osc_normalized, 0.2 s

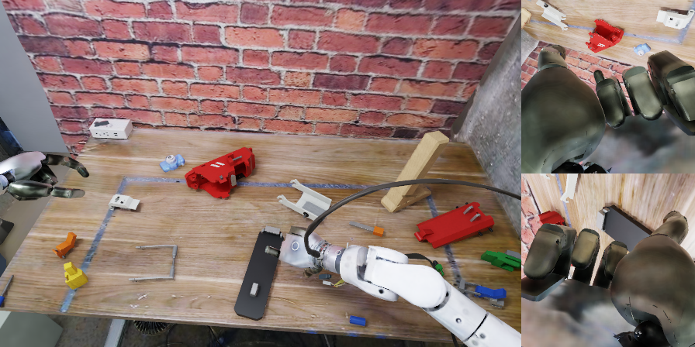R 463 -78 99, 34 2 -94, -50 -84 -20, 93, tips -13 -110 247, -12 -220 248, 12 -136 156, 36 -137 150, 50 -146 133. L 478 390 332, 13 -74 -66, 92 33 -19, 51, tips -45 142 231, -45 205 228, -16 150 130, 6 152 125, 21 163 111. Camera 35 -25 880, 68 4 -74, 7 -100 0

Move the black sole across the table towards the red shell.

[-0.013, 0.130, -0.098, -0.143, -0.071, 0.138, -0.99, 0.000, 0.000, 0.000, 0.000, 0.000, 0.000, 0.000, 0.000, 0.000, 0.000, 0.000, 0.000, 0.000, 0.000, 0.000, 0.000, 0.000, 0.000, 0.000, 0.000, 0.000, -0.03, 0.000, 0.000, 0.000, 0.000, 0.000, 0.000, 0.000, 0.000, 0.000, 0.000, 0.000, 0.000, 0.000, 0.000, 0.000]
